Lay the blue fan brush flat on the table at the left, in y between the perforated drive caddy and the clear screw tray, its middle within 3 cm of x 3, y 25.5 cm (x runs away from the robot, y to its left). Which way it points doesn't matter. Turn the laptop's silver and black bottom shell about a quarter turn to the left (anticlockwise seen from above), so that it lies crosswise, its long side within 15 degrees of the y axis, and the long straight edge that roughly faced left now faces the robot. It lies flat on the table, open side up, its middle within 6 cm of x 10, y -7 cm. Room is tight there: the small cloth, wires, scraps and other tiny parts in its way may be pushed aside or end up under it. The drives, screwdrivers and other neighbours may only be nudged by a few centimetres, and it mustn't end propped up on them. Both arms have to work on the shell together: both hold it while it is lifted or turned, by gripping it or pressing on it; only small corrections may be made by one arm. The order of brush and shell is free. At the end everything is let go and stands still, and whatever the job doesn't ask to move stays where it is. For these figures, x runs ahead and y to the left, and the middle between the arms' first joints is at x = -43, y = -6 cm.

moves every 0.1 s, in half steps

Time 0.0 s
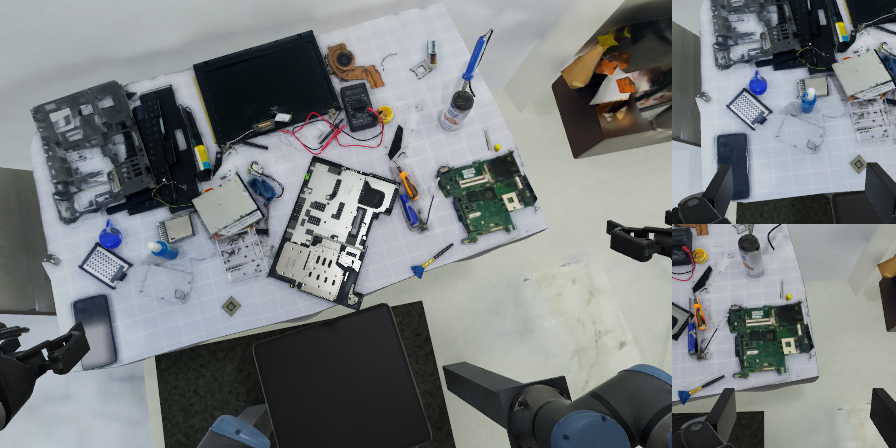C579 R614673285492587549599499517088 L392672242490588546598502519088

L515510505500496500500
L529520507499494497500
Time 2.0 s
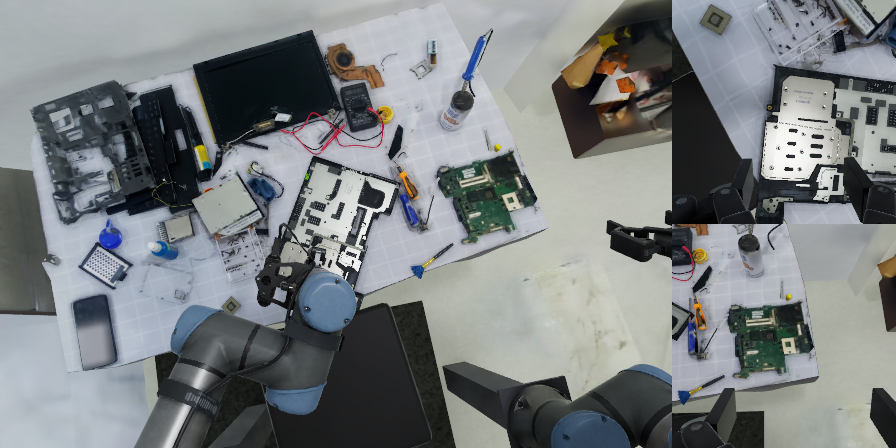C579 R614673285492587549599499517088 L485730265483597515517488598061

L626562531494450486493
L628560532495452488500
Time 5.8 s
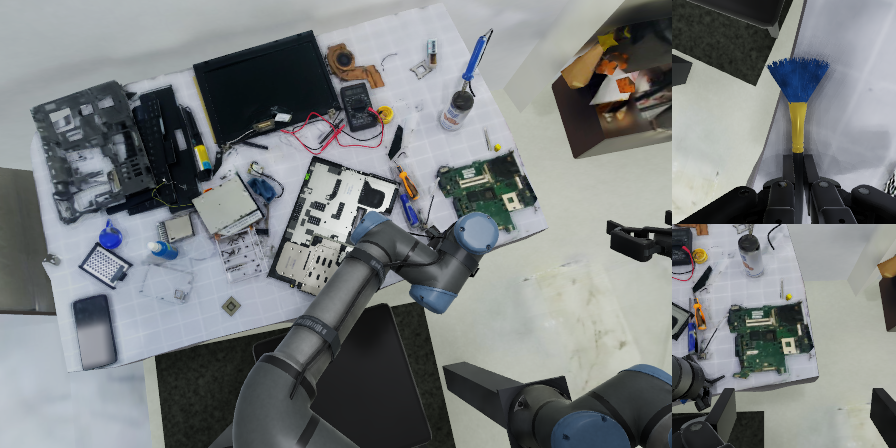C579 R614673285492587549599499517088 L560776283500600500440500580008

hold
hold
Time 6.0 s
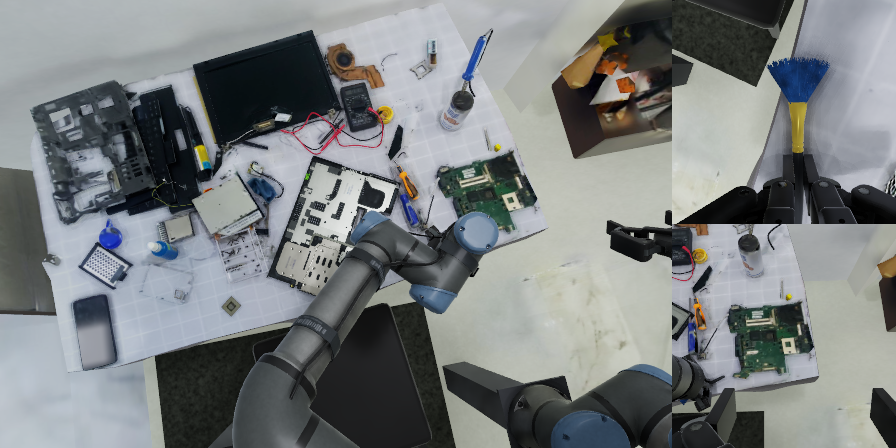C579 R614673285492587549599499517088 L560776283500600500440500580008

hold
L500484500
L500468500
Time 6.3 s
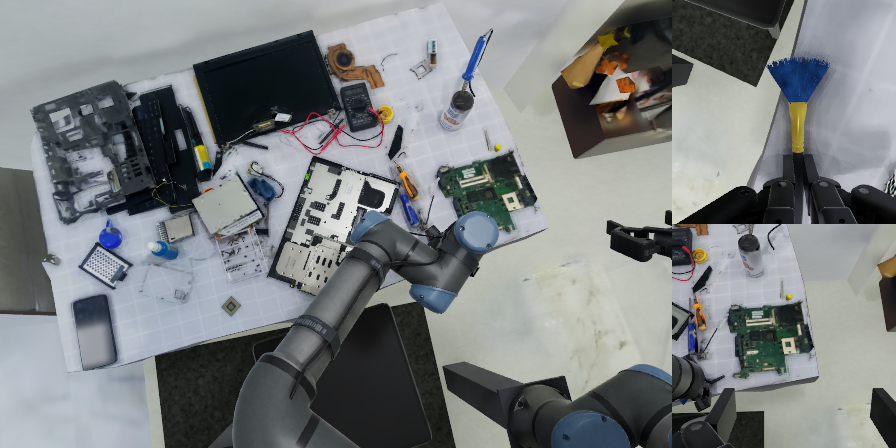C579 R614673285492587549599499517088 L560775283500600499440500580008

L500450500
L501440503
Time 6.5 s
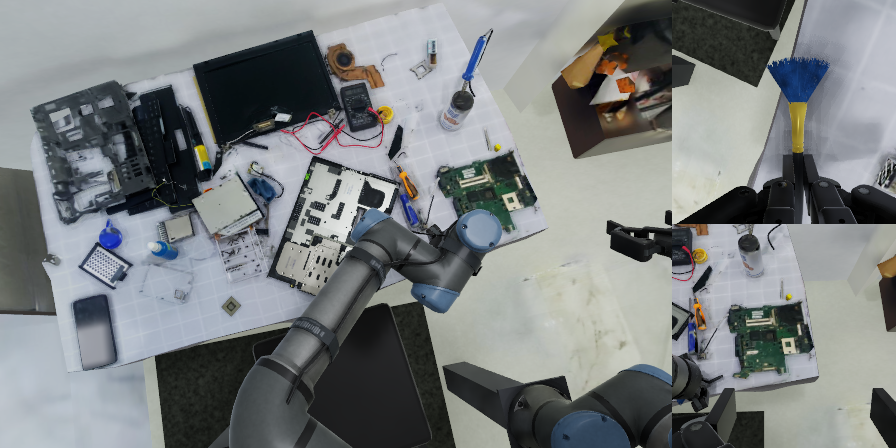C579 R614673285492587549599499517088 L560771283500600499440501580008

L499448502
L500460500
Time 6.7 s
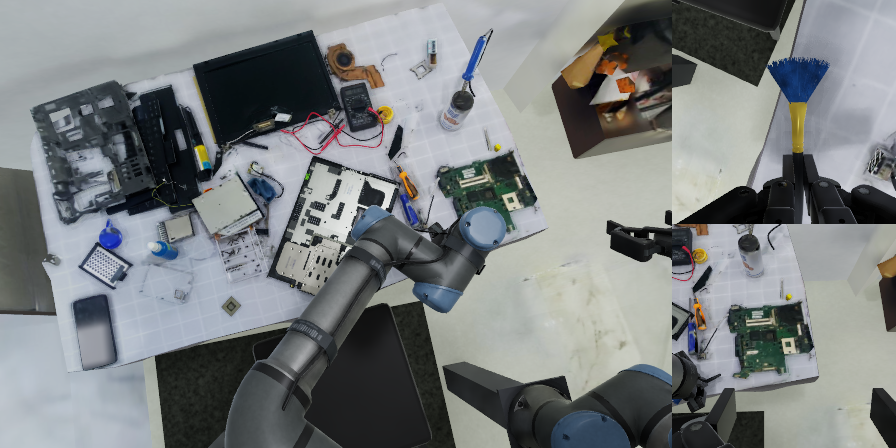C579 R614673285492587549599499517088 L560766283500600499440501580008

L500480500
L502488501
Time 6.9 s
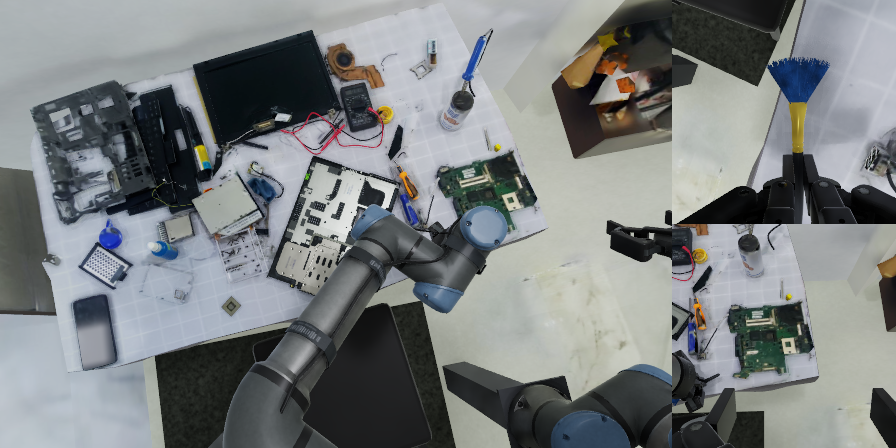C579 R614673285492587549599499517088 L560765283500600499440500580008

L502494501
L502494501
L500496500
L500496500
hold
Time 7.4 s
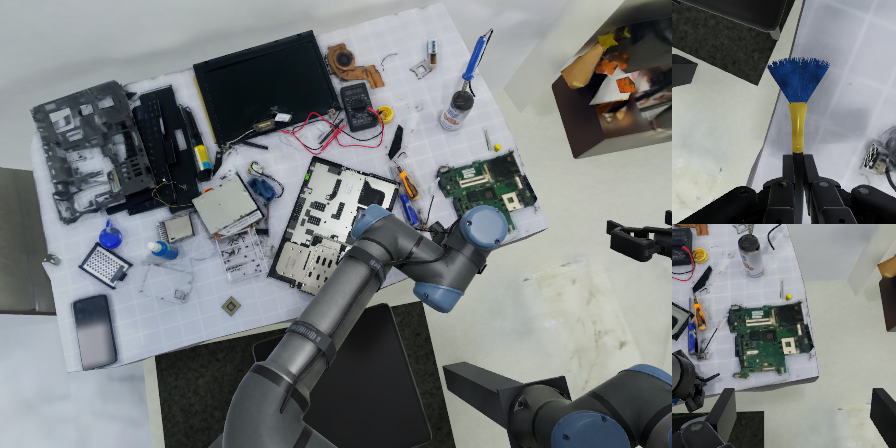C579 R614673285492587549599499517088 L560765284500600499440500580008

hold
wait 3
L484492497500506500492
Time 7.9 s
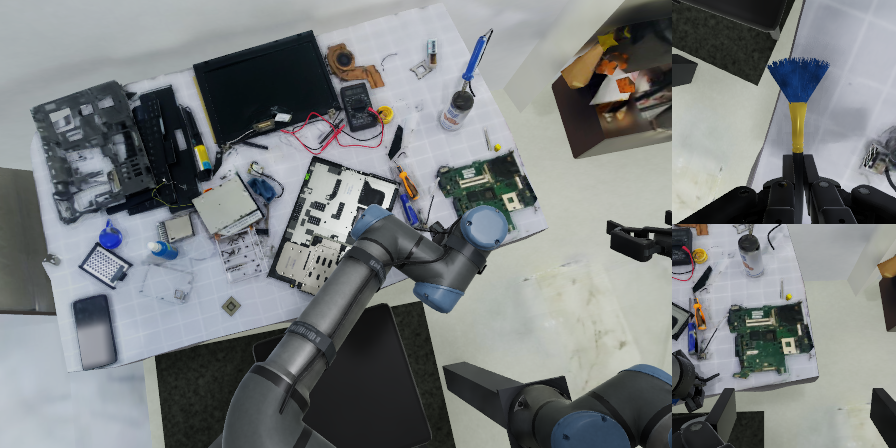C579 R614673285492587549599499517088 L560764283500600499440500580008

L468484494500510500492
L436470490500524500492
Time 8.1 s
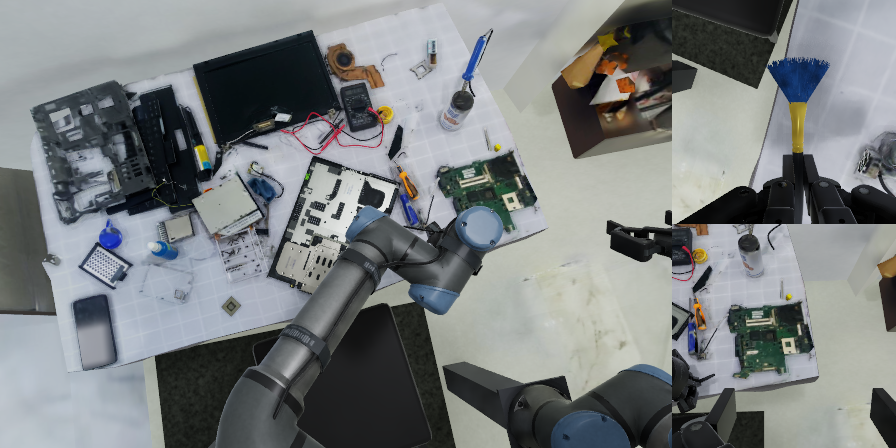C579 R614673285492587549599499517088 L556763283500600499444501583008

L418464489500532500492
L387464486500546500492
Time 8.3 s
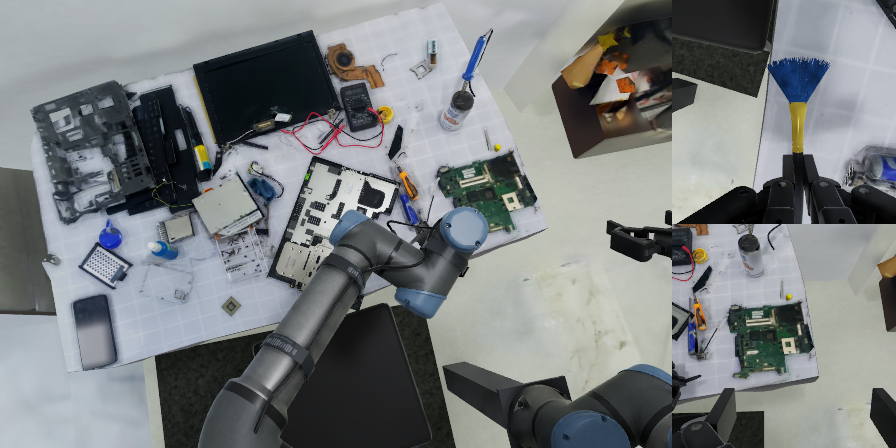C579 R614673285492587549599499517088 L548759281500600499454501589008

L373470483502554501492
L363484482502564501492
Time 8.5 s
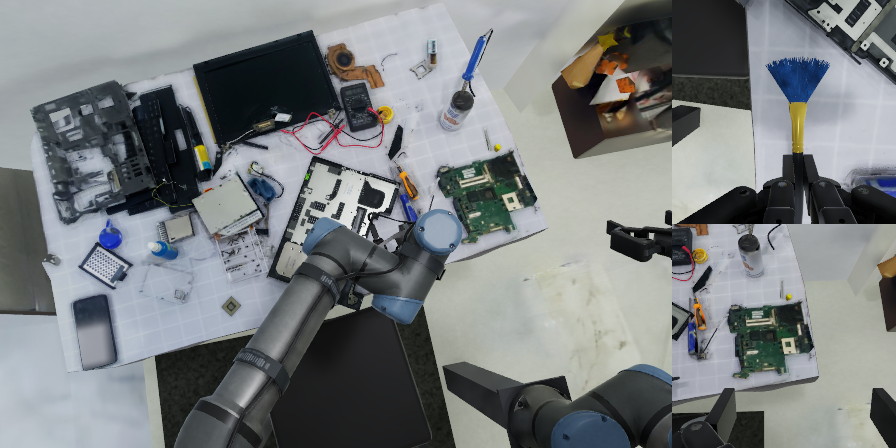C579 R614673285492587549599499517088 L536757280500600500470500595008

L365492483500566500492
L369500484500568500492
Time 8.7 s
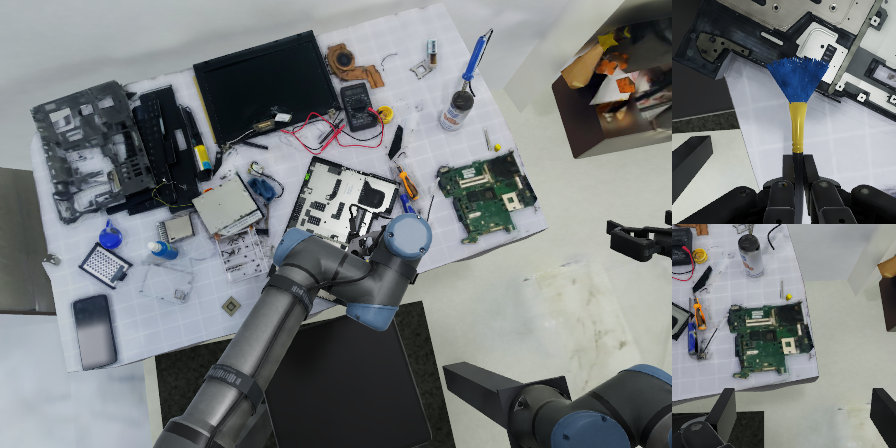C579 R614673285492587549599499517088 L524756278500600500491500600008

L371498483500568500492
L376500482500568500492
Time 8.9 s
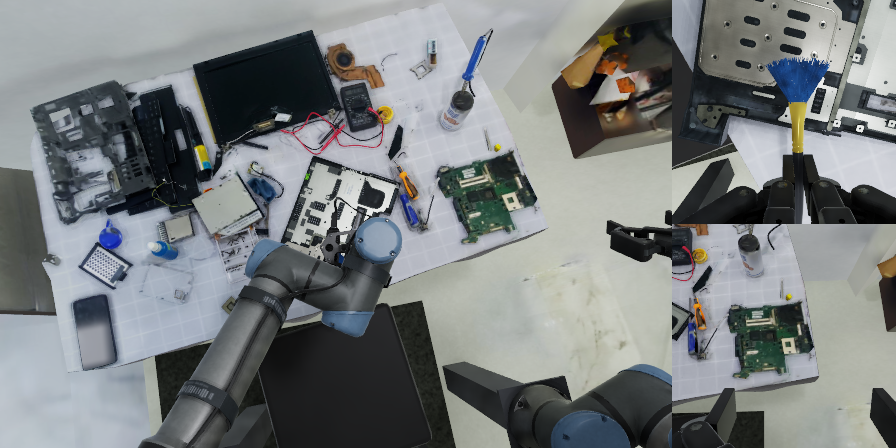C579 R614673285492587549599499517088 L512756276500600500514500599008

L378500483500568500492
L379500483500568500492
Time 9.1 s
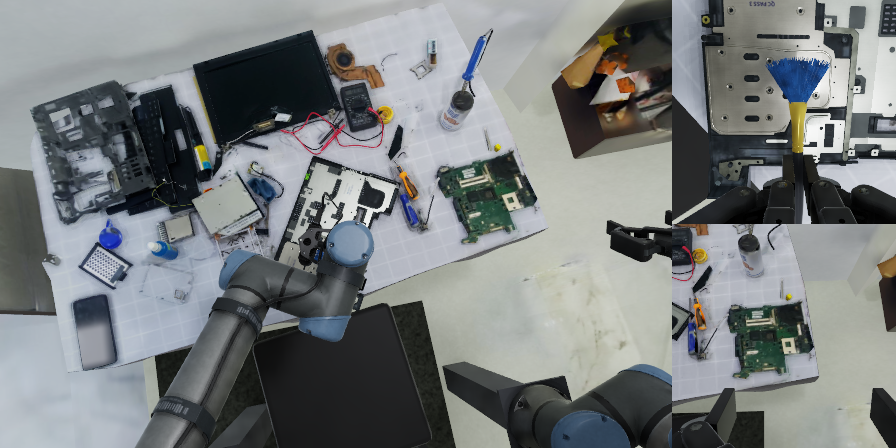C579 R614673285492587549599499517088 L501756275500600500535500594008

L378500483500568500492
L375500484500568500492
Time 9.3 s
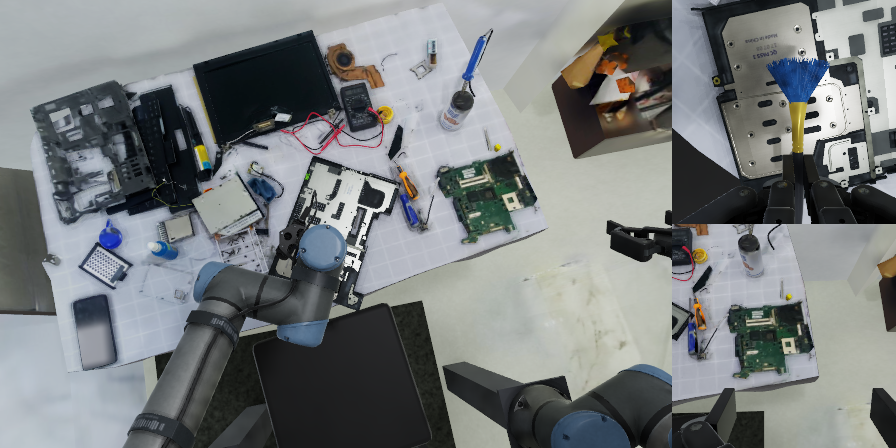C579 R614673285492587549599499517088 L490756273500600500554500584008

L373500483500568500492
L369500482500568500492
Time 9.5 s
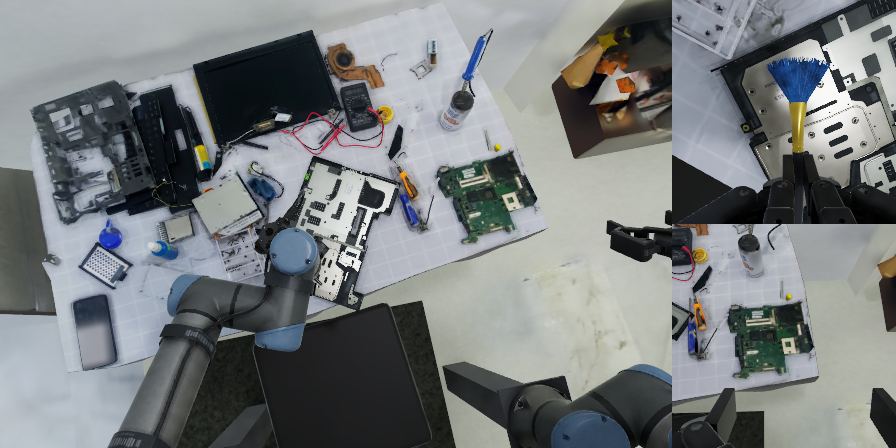C579 R614673285492587549599499517088 L478756271500600500571500570008

L366500481500568500492
L362500480500566500492
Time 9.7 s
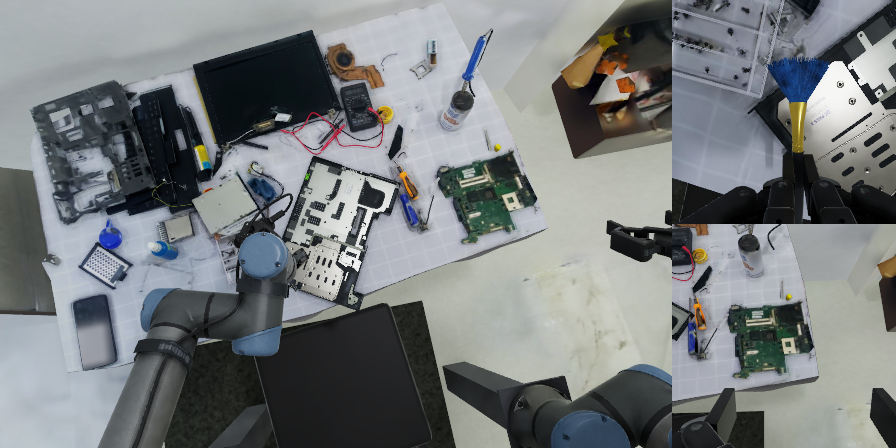C579 R614673285492587549599499517088 L465756270500600500585500553008

L361500482500562500492
L359500481500554500492
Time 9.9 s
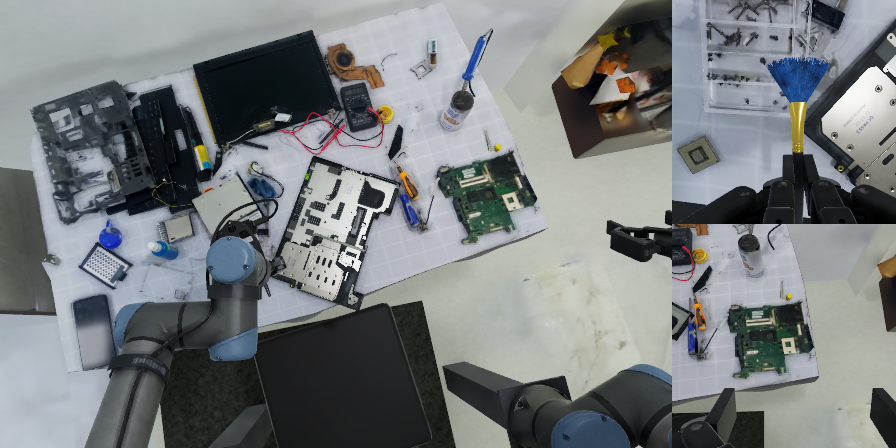C579 R614673285492587549599499517088 L453756268500600500594500535008

L359500481500548500492
L372504481500528500492
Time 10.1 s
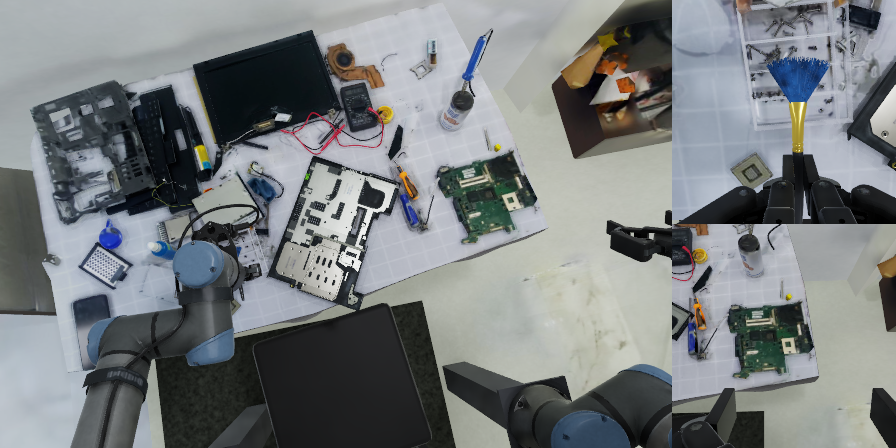C579 R614673285492587549599499517088 L443756266500600500597500524008

L384508483500512500492
L412528487
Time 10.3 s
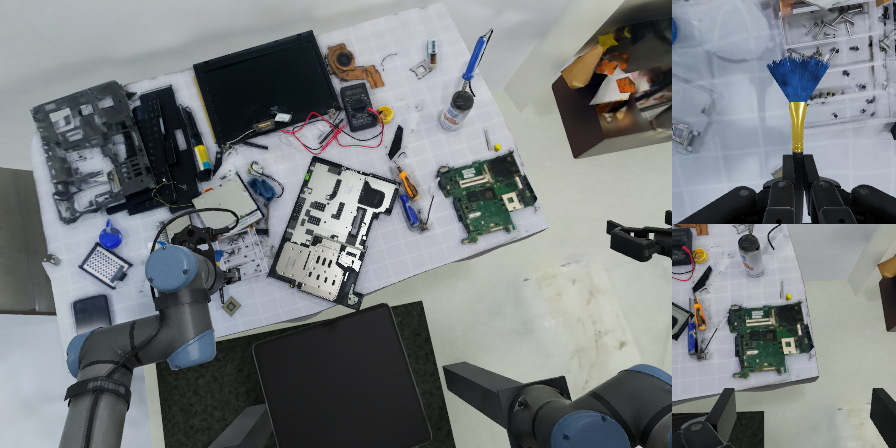C579 R614673285492587549599499517088 L430757265500600500598500519008

L430544491
L460568494
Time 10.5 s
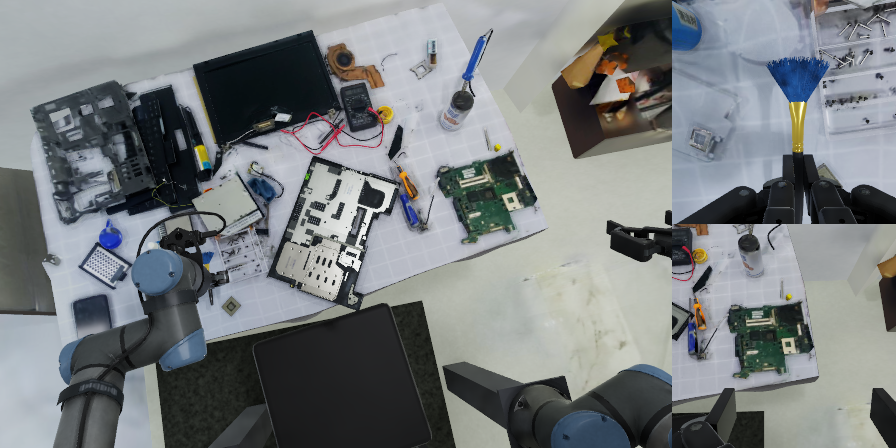C579 R614673285492587549599499517088 L424762264500600500598500519008

L476576495
L492568498
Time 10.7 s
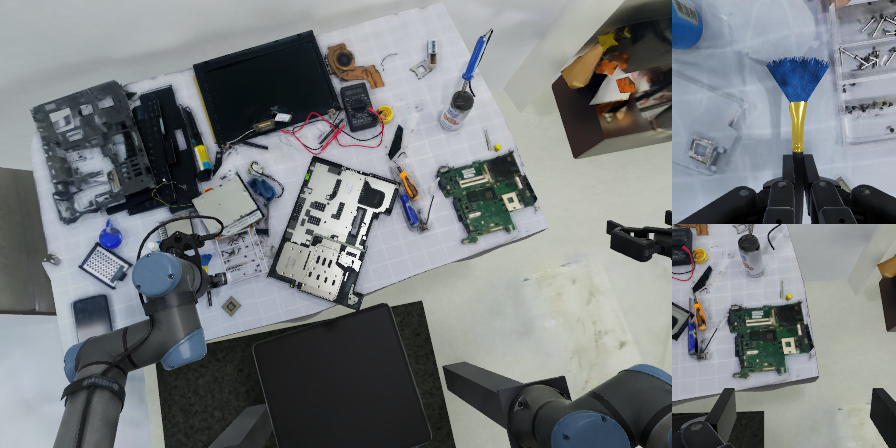C579 R614673285492587549599499517088 L422768264500600500598500519008

L496554499
L500536500
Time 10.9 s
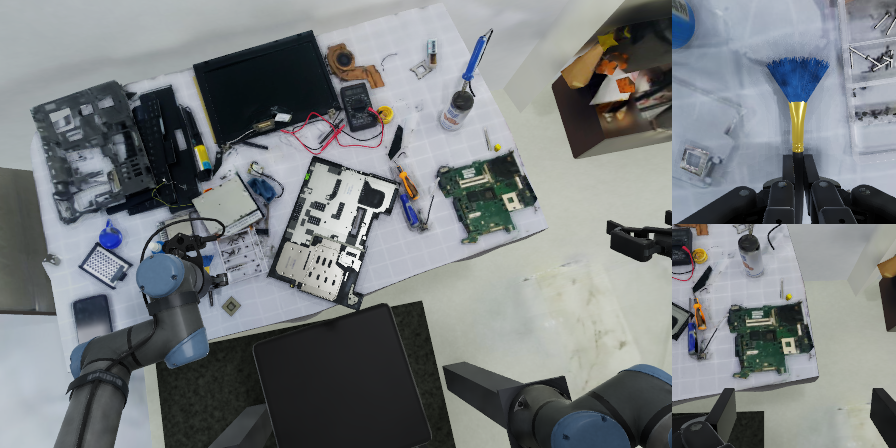C579 R614673285492587549599499517088 L422773264500600500598500519008

L501528498
L501514498500500500514
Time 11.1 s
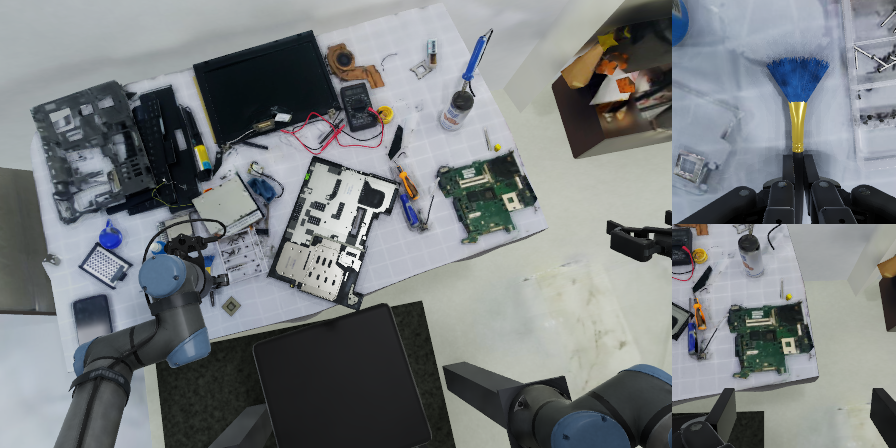C579 R614673285492587549599499517088 L422775264500600500598500519008

L501508498500500500509
L500504500500500500510
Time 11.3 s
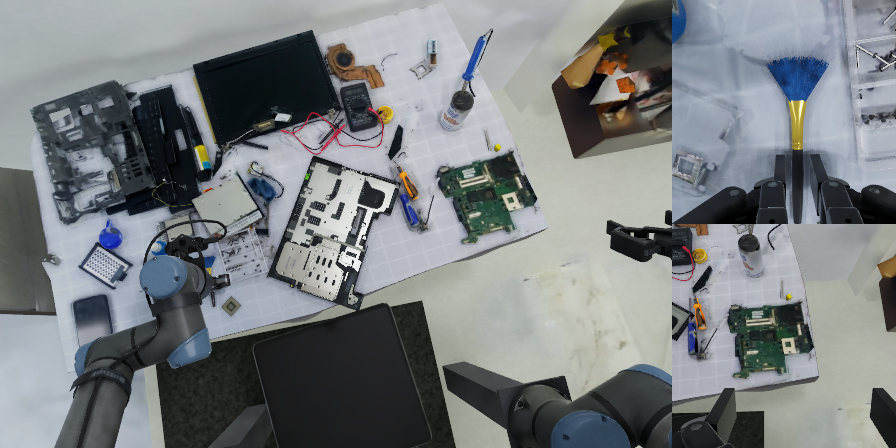C579 R614673285492587549599499517088 L422775263500600500598500519018

hold
hold
